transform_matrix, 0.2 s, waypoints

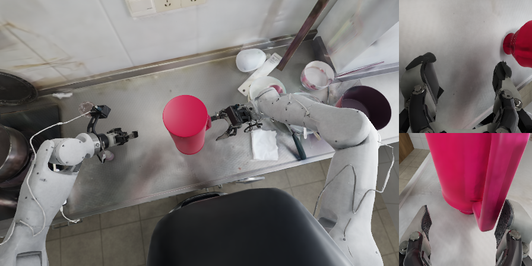R 417 -106 123, -14 97 -21, 99 14 0, 85. L 475 214 129, 30 -56 -77, -32 -82 48, 68. Camera 195 2 919, 27 -7 -96, -24 -97 0
right matrix: -0.030 0.990 -0.139 0.417 0.208 0.142 0.968 -0.106 0.978 0.000 -0.211 0.123; gripper: 0.085
left matrix: 0.899 -0.316 0.302 0.475 -0.100 -0.821 -0.562 0.214 0.426 0.475 -0.770 0.129; gripper: 0.068

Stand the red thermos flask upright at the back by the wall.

right matrix: -0.031 0.990 -0.140 0.411 0.209 0.143 0.967 -0.111 0.977 0.001 -0.211 0.124; gripper: 0.072
left matrix: 0.852 -0.365 0.375 0.464 -0.140 -0.849 -0.510 0.244 0.504 0.382 -0.775 0.124; gripper: 0.069
